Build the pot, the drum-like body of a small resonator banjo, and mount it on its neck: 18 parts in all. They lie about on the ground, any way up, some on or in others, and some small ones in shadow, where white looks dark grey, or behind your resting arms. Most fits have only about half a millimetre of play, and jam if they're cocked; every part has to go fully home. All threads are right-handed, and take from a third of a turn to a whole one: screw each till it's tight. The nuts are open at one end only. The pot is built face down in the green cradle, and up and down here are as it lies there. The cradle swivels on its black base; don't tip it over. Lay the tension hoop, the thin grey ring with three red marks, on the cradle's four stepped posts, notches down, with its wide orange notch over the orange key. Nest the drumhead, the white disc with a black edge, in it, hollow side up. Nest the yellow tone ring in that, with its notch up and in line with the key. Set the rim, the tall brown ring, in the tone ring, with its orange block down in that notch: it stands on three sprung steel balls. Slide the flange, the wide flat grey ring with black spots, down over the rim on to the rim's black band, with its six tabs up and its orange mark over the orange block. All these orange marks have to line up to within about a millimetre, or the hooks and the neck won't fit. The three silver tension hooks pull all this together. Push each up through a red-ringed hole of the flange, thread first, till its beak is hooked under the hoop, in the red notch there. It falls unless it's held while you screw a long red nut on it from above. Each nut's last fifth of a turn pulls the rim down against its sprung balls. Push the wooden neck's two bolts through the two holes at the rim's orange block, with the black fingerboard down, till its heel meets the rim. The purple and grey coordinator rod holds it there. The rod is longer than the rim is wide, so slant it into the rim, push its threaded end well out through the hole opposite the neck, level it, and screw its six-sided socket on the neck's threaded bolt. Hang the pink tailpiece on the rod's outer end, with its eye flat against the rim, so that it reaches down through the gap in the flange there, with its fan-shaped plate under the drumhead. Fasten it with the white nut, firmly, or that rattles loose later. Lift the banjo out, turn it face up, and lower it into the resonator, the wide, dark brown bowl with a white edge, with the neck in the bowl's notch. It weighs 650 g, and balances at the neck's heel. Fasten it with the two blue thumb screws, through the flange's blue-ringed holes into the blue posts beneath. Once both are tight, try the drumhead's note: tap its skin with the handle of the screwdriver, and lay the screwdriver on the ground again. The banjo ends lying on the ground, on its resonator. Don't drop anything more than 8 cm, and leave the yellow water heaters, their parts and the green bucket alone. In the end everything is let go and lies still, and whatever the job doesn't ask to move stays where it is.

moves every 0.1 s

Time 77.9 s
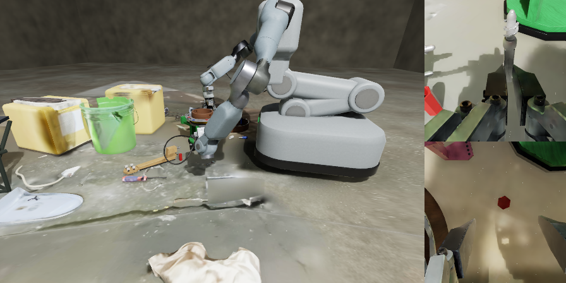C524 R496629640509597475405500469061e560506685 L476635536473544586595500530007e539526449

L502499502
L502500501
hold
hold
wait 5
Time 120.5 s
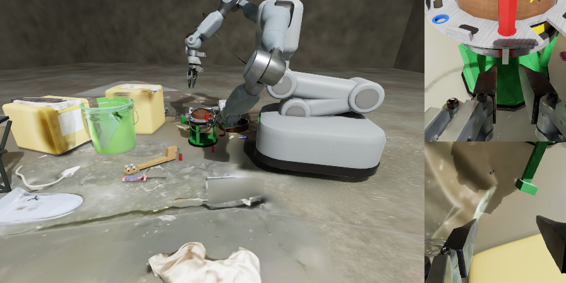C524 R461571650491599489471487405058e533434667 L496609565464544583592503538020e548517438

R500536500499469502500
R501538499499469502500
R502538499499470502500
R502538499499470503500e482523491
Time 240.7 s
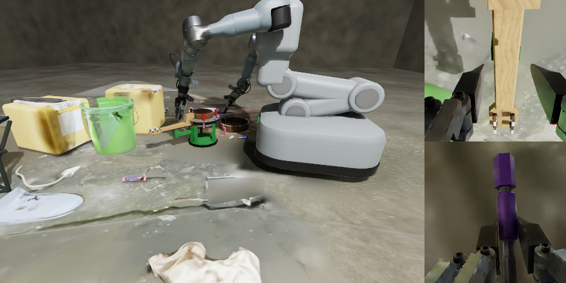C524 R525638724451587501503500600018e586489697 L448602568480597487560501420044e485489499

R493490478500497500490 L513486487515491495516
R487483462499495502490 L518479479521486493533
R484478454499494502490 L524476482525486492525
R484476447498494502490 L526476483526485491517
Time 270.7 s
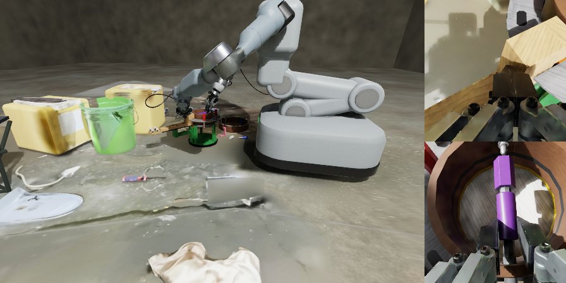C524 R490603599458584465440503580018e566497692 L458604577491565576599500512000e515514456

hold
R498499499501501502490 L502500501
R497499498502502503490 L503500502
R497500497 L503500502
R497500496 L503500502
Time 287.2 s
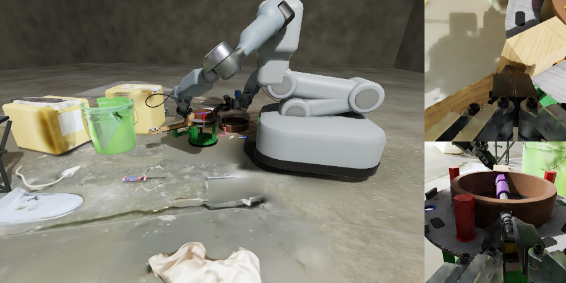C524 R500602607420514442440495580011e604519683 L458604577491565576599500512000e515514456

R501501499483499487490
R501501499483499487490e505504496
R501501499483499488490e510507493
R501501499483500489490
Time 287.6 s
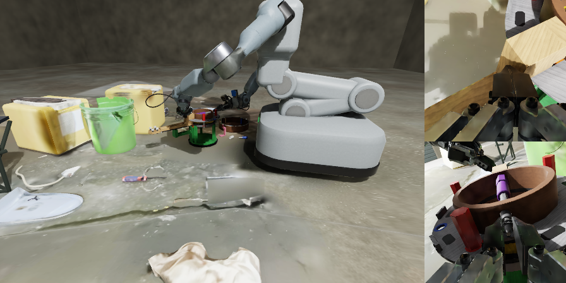C524 R500601607423513437442526577011e605519683 L458604577491565576599500512000e515514456

R501502499491500494490
R501502499
R501502499
R501502499
R501502499
R501502499
R501502499
R501502499
hold
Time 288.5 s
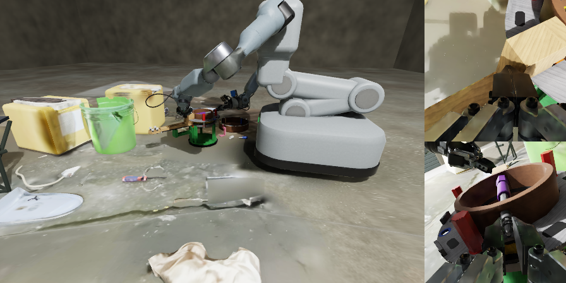C524 R500601607424513437443531576011e605520682 L458604577491565576599500512000e515514456

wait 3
R501500499493500494490
R501500499485500489490
R501499500482500487490
R500499500482500487490e508508492
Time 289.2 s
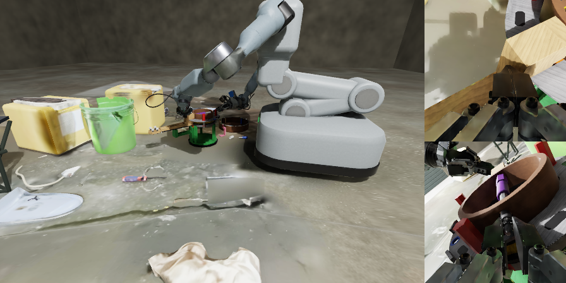C524 R500601607425512434450554567012e605521682 L458604577491565576599500512000e515514456

R500499500482500488490e509509491
R500499501482501488490
R500500501490501493490
hold
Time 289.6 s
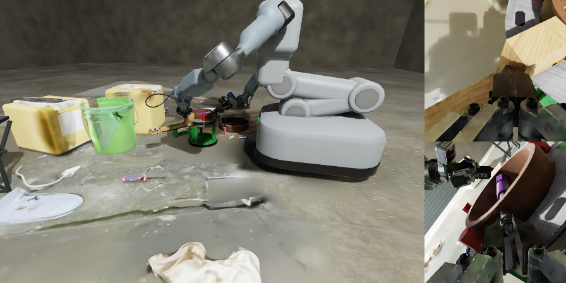C524 R500601607427510433459572556011e606523680 L458604577491565576599500512000e515514456

hold
hold
R500499500500500500516
R500499500500500500516
R500499501500500500514
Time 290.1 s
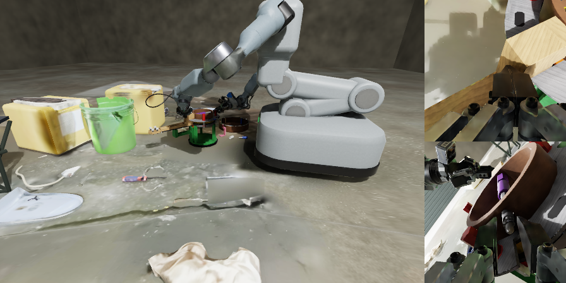C524 R500601606427509433459572555022e606523680 L458604577491565576599500512000e515514456

R500500502500500501505
R499500502
R499501503
R498500503
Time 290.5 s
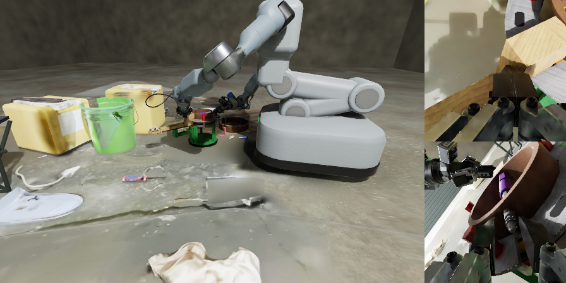C524 R501601606427509432458572555024e606524680 L458604577491565576599500512000e515514456

R498500503
R498500503
R498500503
R498500503
R499500503
R499500502
R499500502
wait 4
R509499509 L498497494
R518498517 L495494488
R526502520504500500500 L494488483
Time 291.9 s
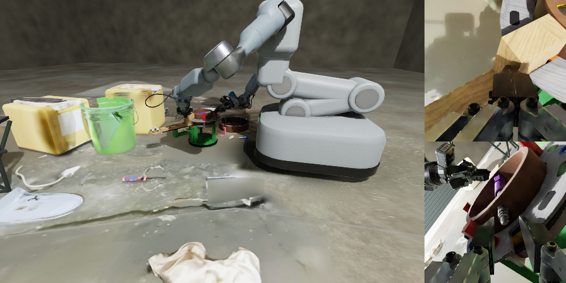C524 R503601611426509433459572556025e608521681 L459603575493565576599499511000e515513455

R528505517507499501500 L492484479
R530516515516498502508 L489481476
R530526514524498503508 L489480476
R530529511527498503518e516485504 L489487485
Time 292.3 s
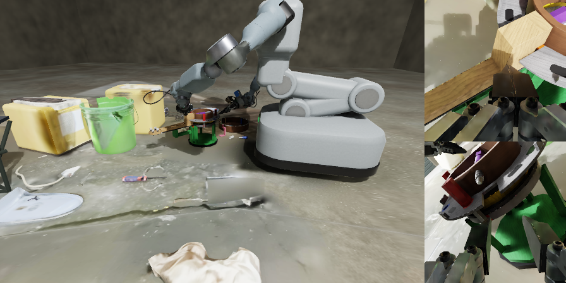C524 R515610621426526438456551574034e612513685 L460597567494565576599498510000e518508449

R529530509528498503513e518489501 L489494493
R527529510528499504518 L490497497
R527529510528498504511 L489497496
R525526506524498503513 L489498496
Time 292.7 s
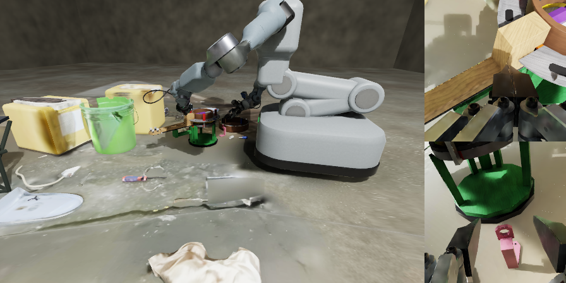C524 R524623628424544452453513587053e617510685 L461596567494564576600498510000e518507448

R523524504521498502508e516502492 L489498496
R515514499511499501505e513503493 L489498496
R506503496 L489498496
R500498495 L491498496
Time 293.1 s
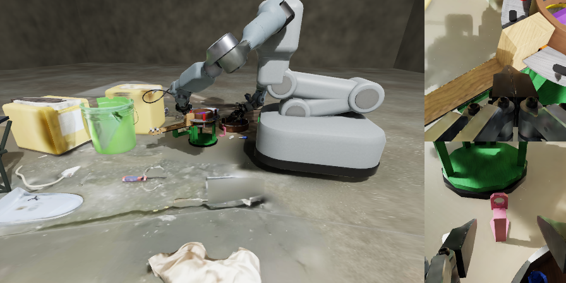C524 R529628629424550459452499588059e621510684 L459596567493564576599499511000e518507448

R500498495 L494499497
R500498495 L496500498
R501499495 L497500498
R501499495 L497500498
R501499496 L498500499
R501499496 L498500499
R501499496 L498500499
R501500497 L498500499
R501500497 L498500499
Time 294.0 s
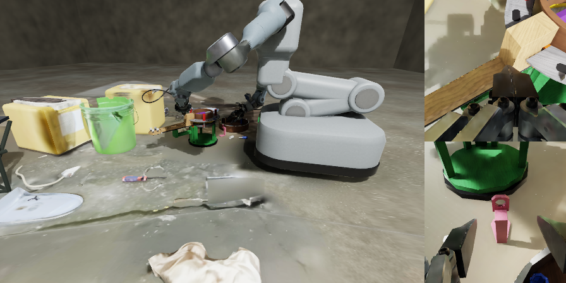C524 R529628629424550459452499588059e621510684 L458596566492565576599499511000e518507448

R501500497 L498500499
R501500497 L498500499
R501500497
hold
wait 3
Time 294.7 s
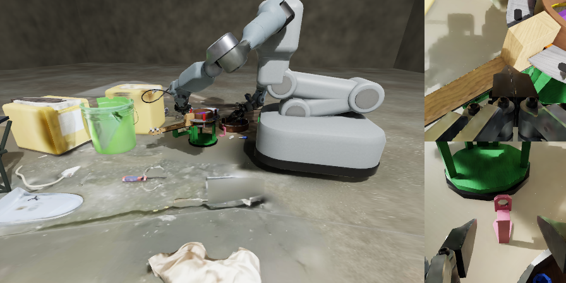C524 R529628628424550458452500588059e620511683 L458596566492565576599500511000e518507448

R491505495500500500483
R483511489500499500483
R479511489500499500487
R482511494
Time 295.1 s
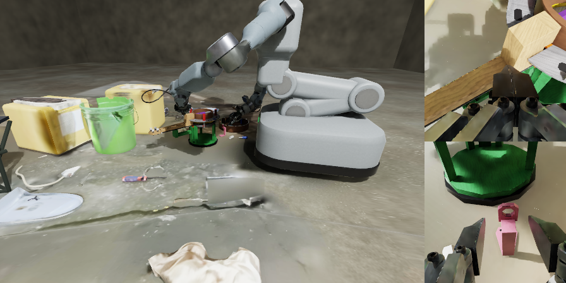C524 R523631624424549457451500587043e619516681 L458596566492565576599500511000e518507448

R486509495
R489509495e501513490
R494505498500500500460e503508493
R497502502500501500460
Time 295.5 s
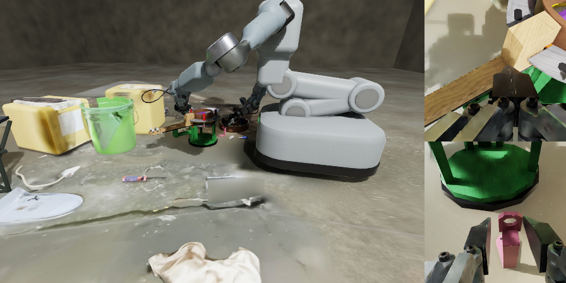C524 R520634622424549457451500587027e619520678 L458596566492565576599500511000e518507448

R500502503501501499468
R500501501500500499479
R501501501500500500479
R500501502500500500479
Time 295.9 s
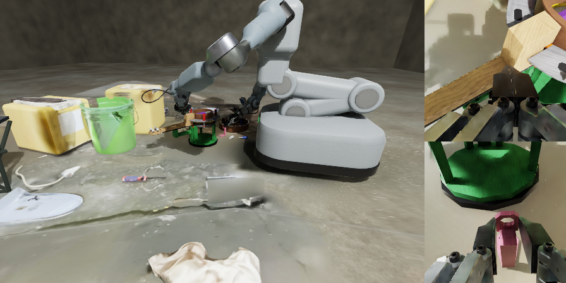C524 R520634622424549457451501587022e619520678 L458596566492565576599500511000e518507448

R500495503
R500489502
R500483502
R499479501
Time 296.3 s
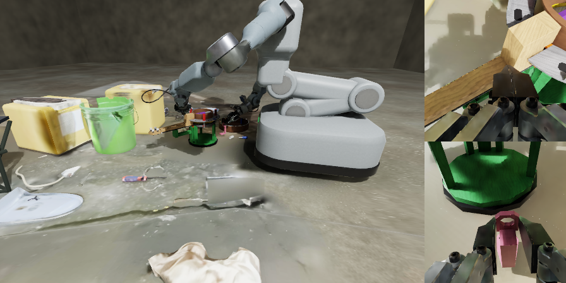C524 R520629622425549457450500587022e620516680 L458596566492565576599500511000e518507448

R499476501
R499474500
R500483500
R500494500e505496500
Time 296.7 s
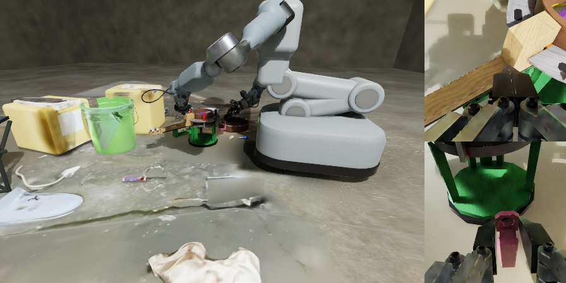C524 R520621622425549457450500587022e620510684 L458596566492565576599500511000e518507448

Re505501498
hold
hold
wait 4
R497486497500497500490 L511493505503498501537
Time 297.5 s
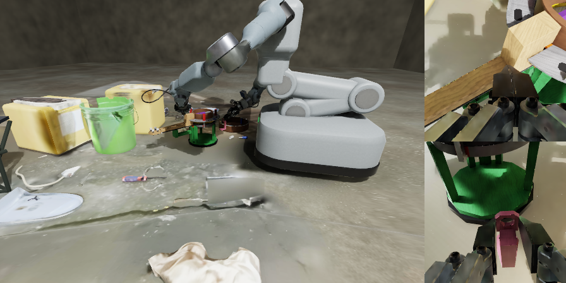C524 R520621622425550456450501587022e621510684 L458595566490564576599500512003e519507448

R494472495500495499490 L522486509506496502537
R488462493499494500490 L534483513507496501540
R485461489499493501490 L536483515508497501538
R484462488499493500490 L535482515508497502527
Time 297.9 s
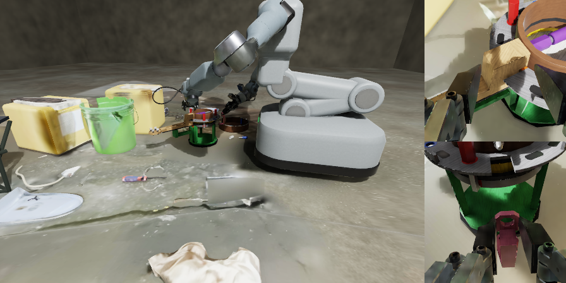C524 R517609619430551450443502582022e618502689 L467589571483556581598502519054e525506443

R489476493499496500490 L523490509505498500515
R487486491 L526493510505497500500
R486493488499499500490 L528492512507495502500
R481490484 L540493515508496501500
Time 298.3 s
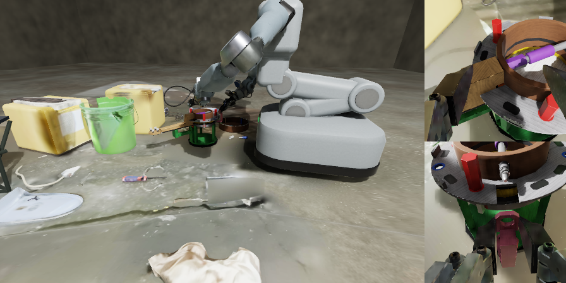C524 R513604616432551447440502580022e617500690 L475585574477549584597503524064e529506440

R481493488 L541496515508496501537
R483496488 L541499515508496501537
R485498489500499501490 L541502514507496500527e518516500
R491498493 L540504515507496500509e519520502
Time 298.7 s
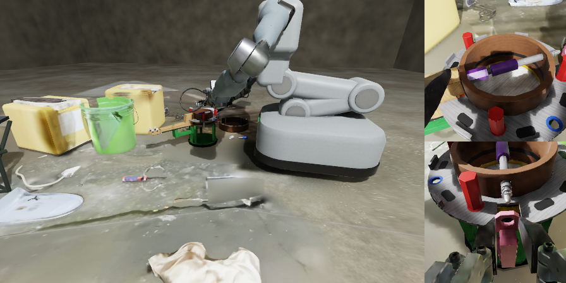C524 R507603611432551447439502580022e616505688 L490584581469538587595504532100e536511439

R495497498e503505497 L538505515508495501500
R496496498e503504497 L537507514508495501500
R496496498 L537513513508496500500
R496496498 L532516511507496500500
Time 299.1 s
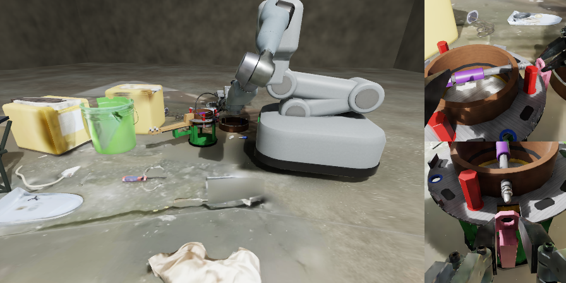C524 R507604611432551447439502579022e616506688 L503586587462526589592503539100e542520442

R496496498 L527517508505496500500
R496496498 L522513506504497500500
R496496498 L514509504
R496495498 L510508503501499500500
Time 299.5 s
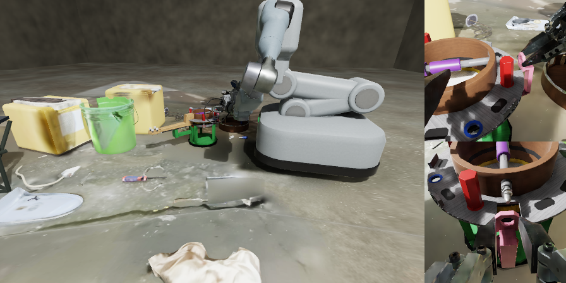C524 R507604611432551447439502579022e616506687 L509590589459522588591501542100e545525445

R496495498 L509506503502498500500
R496496498 L512507503
R496496498 L511506503502499500500
R496496498 L508504503
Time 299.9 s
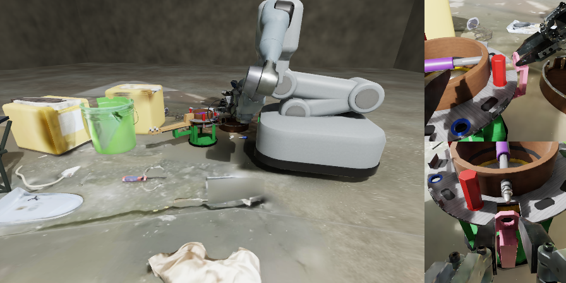C524 R507604611432551447439502579022e616506687 L512592591457519588590501544100e547529448

R496495498 L508506502501499500500
R496495498 L508505502501499500500
R496496498 L508504502502499500500
R496496498 L505503501
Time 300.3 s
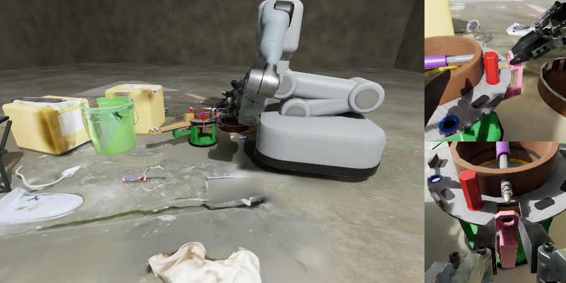C524 R507604611432551447439502579022e616506687 L515593591455517588589500545100e549531449

R496495498 L503503500
R496495498 L502501500
R496496498 L502500500
R496496498 L502500500
R496495498
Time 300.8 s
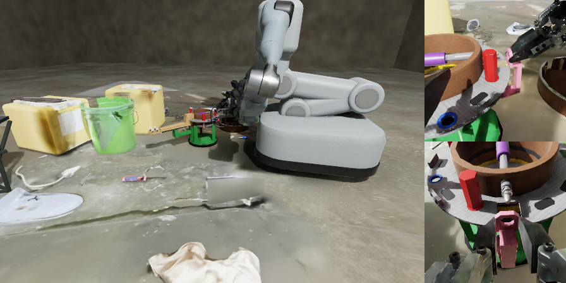C524 R507604611432551447439502579022e616506688 L515594591455517588589500545100e549531449

R496495498
R496496498
R496496498
R496495498
R496495498
R496496498
R496496498
R499495501
R502495503
R503496504
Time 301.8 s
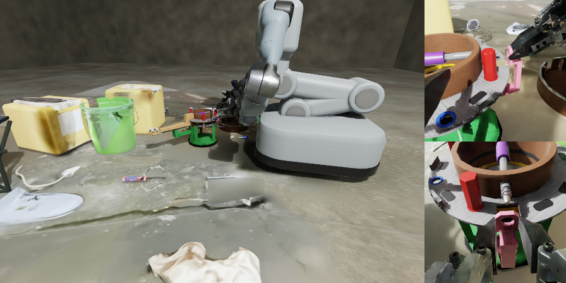C524 R507603612432550446439502579022e617506688 L515594591455517588589500545100e549531449

R502498504499499501490
R497498501
R494499499
R493498497
